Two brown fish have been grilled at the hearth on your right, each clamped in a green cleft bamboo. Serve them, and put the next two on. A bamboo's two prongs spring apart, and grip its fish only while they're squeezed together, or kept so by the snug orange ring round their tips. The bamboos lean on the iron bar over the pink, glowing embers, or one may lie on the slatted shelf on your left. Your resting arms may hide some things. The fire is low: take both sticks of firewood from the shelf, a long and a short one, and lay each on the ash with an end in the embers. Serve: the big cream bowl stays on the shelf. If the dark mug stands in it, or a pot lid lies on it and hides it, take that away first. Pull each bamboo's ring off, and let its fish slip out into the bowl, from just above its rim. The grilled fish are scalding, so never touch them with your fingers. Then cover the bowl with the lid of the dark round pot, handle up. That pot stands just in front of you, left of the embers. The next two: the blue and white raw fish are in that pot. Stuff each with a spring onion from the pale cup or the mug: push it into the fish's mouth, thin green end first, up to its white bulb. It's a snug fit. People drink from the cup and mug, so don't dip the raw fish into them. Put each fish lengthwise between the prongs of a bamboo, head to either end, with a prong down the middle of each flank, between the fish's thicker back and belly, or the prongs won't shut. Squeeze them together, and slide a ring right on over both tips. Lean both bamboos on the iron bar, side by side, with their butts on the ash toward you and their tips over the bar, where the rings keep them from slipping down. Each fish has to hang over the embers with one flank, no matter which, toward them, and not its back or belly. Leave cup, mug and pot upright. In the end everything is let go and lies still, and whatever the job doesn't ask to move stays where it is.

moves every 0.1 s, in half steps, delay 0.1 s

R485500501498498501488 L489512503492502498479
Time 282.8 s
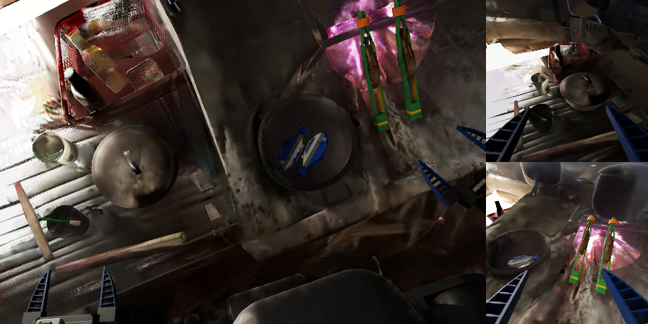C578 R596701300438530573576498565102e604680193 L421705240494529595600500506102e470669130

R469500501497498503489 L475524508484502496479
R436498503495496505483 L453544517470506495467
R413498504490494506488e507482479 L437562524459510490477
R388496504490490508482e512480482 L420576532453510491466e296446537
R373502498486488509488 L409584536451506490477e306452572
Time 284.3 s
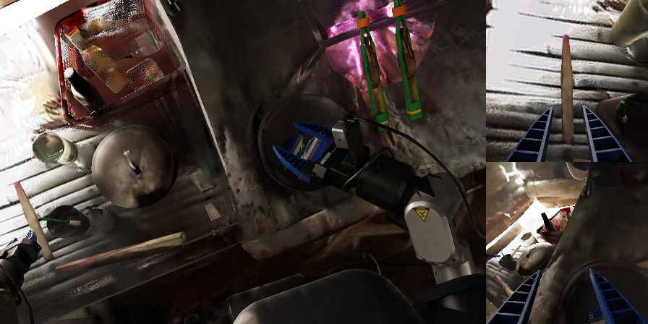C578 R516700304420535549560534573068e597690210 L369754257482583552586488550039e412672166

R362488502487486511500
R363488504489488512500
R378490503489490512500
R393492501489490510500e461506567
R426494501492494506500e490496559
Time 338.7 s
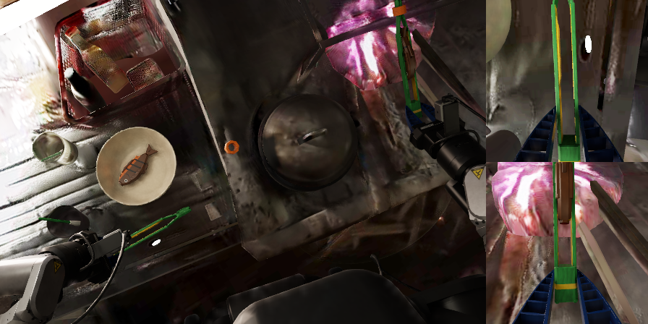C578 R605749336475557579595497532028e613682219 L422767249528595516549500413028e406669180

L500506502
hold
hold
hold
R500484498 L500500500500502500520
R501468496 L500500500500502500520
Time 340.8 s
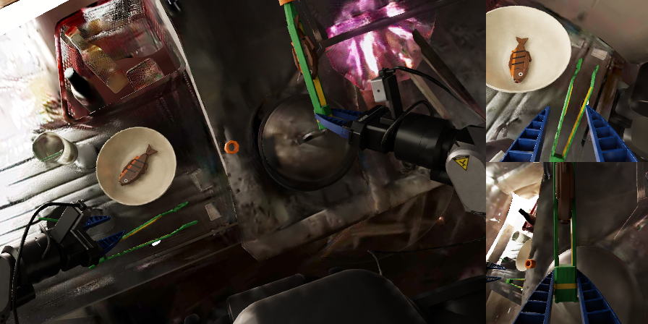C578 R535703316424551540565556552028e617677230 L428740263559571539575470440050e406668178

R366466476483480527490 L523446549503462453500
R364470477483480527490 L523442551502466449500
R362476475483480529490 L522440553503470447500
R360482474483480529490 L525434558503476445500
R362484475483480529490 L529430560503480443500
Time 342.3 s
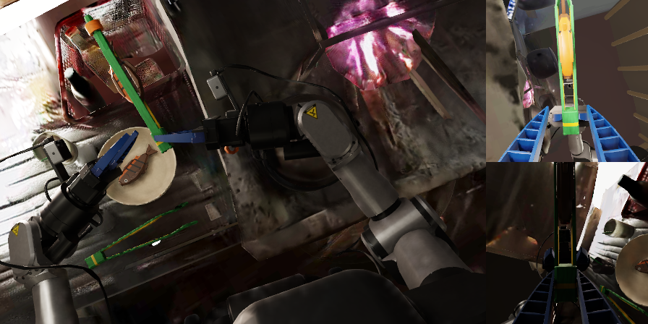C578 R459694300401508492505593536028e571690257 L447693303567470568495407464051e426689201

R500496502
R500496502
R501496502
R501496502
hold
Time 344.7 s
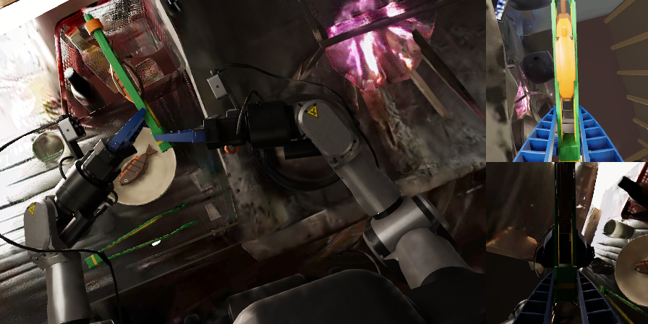C578 R459694301401508492505593536028e572690258 L454688313566470569494407465028e429690206

hold
R498500500500500500521
R498500500500500500521
R500500500500500500518
L496500501
L496500501
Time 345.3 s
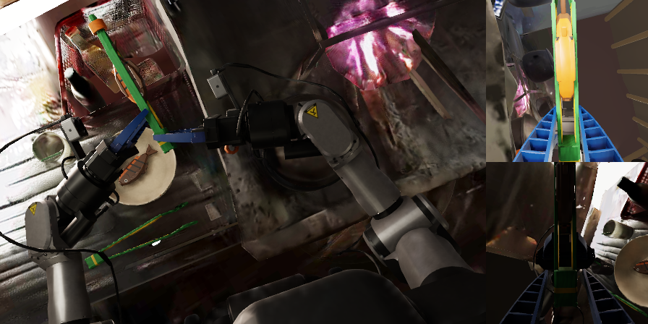C578 R459694301401508492505593537048e573690257 L455689313566470568494407465028e429690206

L496500501
L496500501
R515498499
R531498501
R559484504508502502500 L497504497504498507490
R577468504518504502500 L495508495508498516490
R566448498540506506500 L488514489517498533490
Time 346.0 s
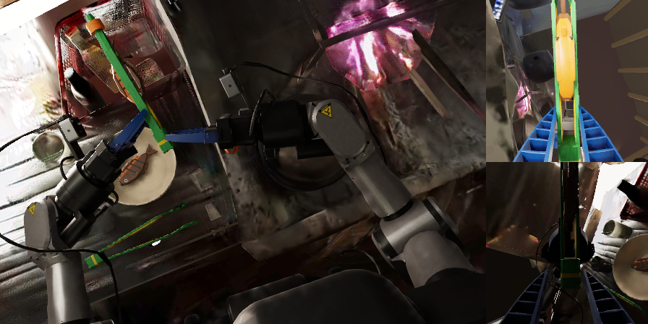C578 R466691301401508493504591540048e577690256 L455689313567471568497407463028e429689206

R546434490556506507500 L485518484525498543490
R536454486560506508500 L481520483529496550490
R538480487561506511500 L482524481530496555490
R538498487557506510500 L480522479530496555490
R534498488557506510500 L480524479530496555490
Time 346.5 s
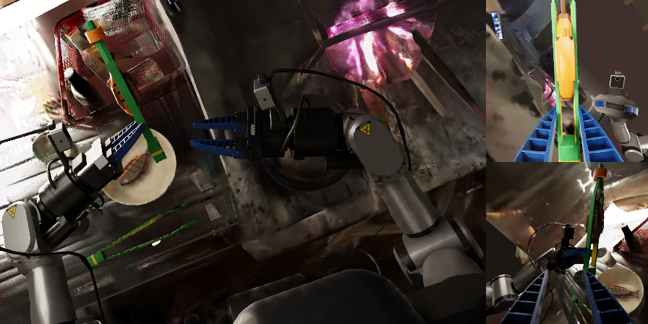C578 R478680298400501500501559581048e587692247 L451694308574485565536426443028e424687205

R532498487553506509500 L480524479530496555490
R531500489550506508500 L480524479530496555490
R524500494535506507500 L480524479530496555490e478490464
R515500496522504503500 L480526479530496555490e481492458
R509500496510502502500e515496496 L483526475528498554490
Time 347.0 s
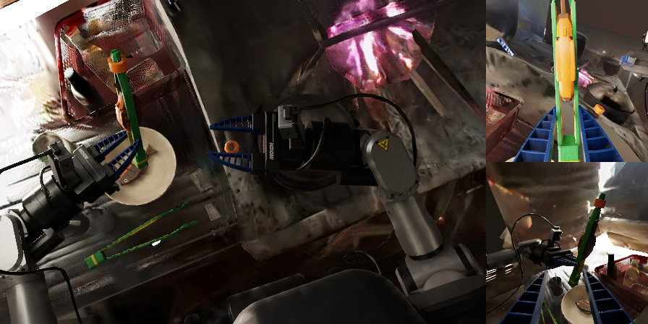C578 R485680296400494503502520598048e588694237 L446701303574505567565472430028e420685197

R504500499e518494502 L481526477529496552490
R500506498 L478524478530496555490
L481526477530496555490
L480524479530496555490
L481524477529496552490
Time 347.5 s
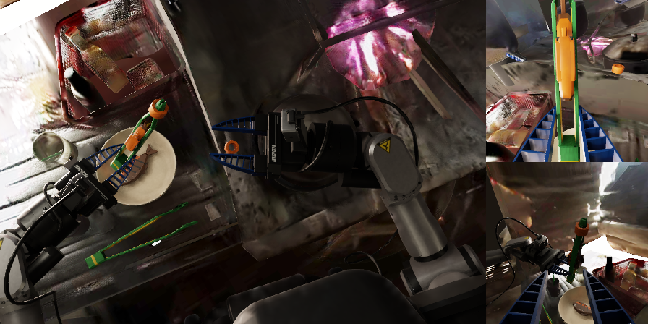C578 R485680296400492504503517598048e590694237 L442708298565521573568528432028e419685186

L482522479527496550490
L484522480526496547490
L489516485521496534490
Re511496505 L492510490513498522490
Re511496505 L497504495506500510490
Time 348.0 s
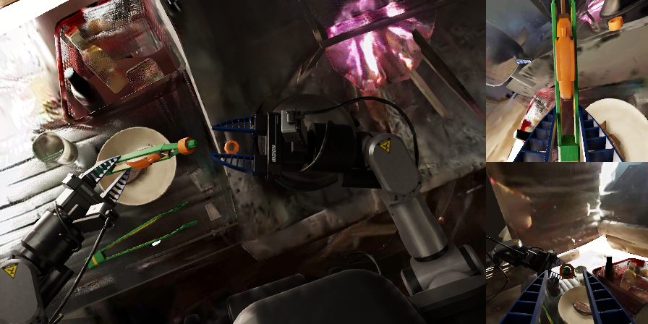C578 R485680296400493504503517598048e590694237 L438713293553528580550566444028e423687176

hold
hold
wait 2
R490504500
R480512497
R468518496
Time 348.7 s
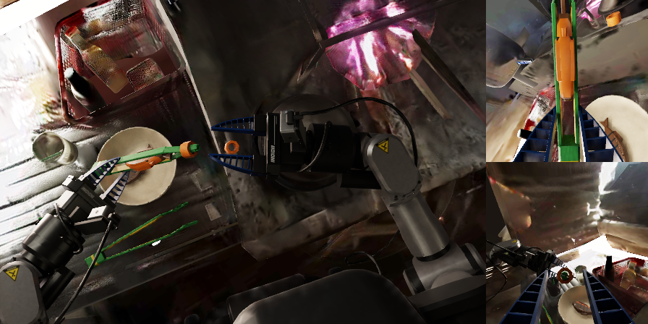C578 R484681296400493504503517598048e590694237 L437713293552528581549568445028e424688175

R462520495
R458520494
R458522494
R464518495e490500514
R472514497e498496516
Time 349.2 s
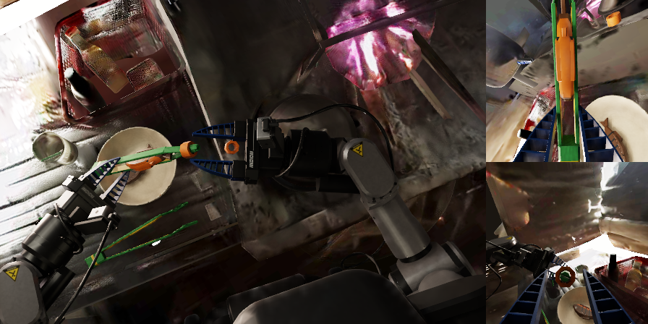C578 R475687295400493504503517598048e585695237 L437713293552528581549568445028e424688175

R484510496500498498460
R494502499500498498460
R500498502502500500465
R500498500502500500473
R500498500500500500473
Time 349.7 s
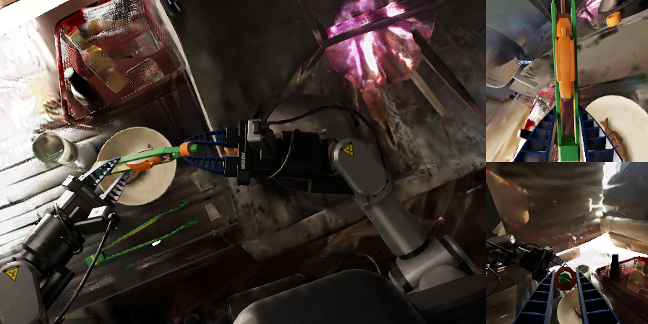C578 R472688294400493504502517599028e585695239 L437713293552528581549568445028e424688175

R500498500500500500473
hold
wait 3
R512492501
R522486503
R534478504
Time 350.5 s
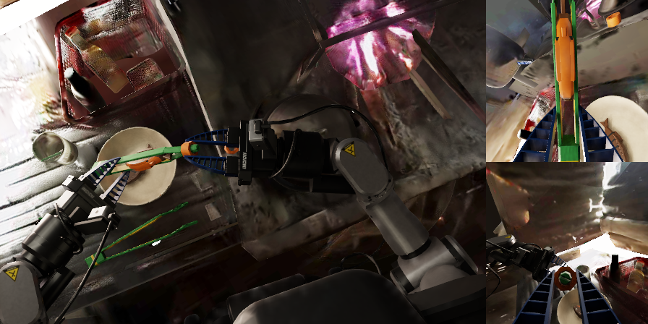C578 R473687294400493503502516599028e586694239 L438713293552528581549568445028e424688175

R540476504
R545488503502502492490
R548502499504502484490
R541538491510504467490
R534572486514506450490
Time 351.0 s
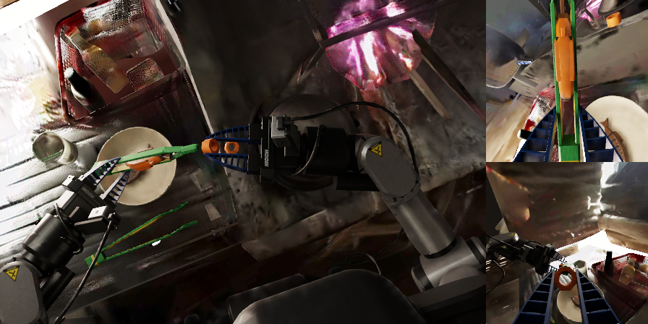C578 R484685295400502505505514599028e595691240 L438713293552528581549568445028e424687175

R531584475515506446490 L496508499492494500490
R531582473515504446490 L493516496484490500490
R531584473516504444490 L490528489471484501490
R529582474516504444490 L487538487459478500490
R525576473515504448490 L486544482452476501490
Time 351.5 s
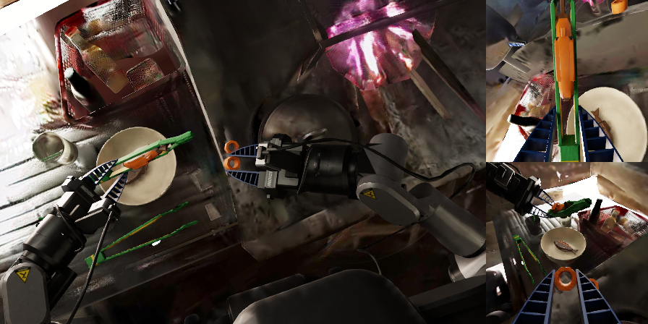C578 R493708291415550515515495599028e606684242 L435718292544541580556557440028e420684173

R522572477514504450490 L486548482449474500490
R508560483508500469490 L483548484447474499490
R496546491503498486490 L481546485446474501490
R500542502502500492490 L480542489448474502490
R498532500 L484540490451472500490
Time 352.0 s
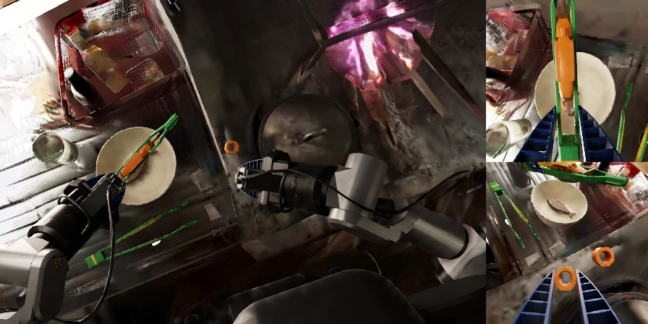C578 R498724288434572523513481597028e601687244 L430732286526576559574523437028e411676179

R500518502 L482544491451472500490
R500510498 L484546490451474498490
L488546497469484499490
L495550503485492501490
L500546500494496501490e500498516
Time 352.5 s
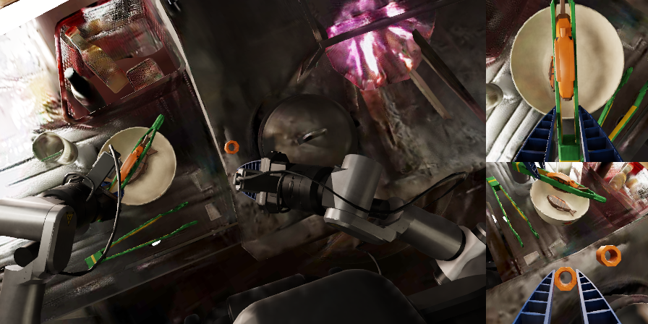C578 R497727288434572523513481597028e601687243 L425745283517594531586501449028e411676196

L501534502e496494507
L498518500
L498506500
hold
hold
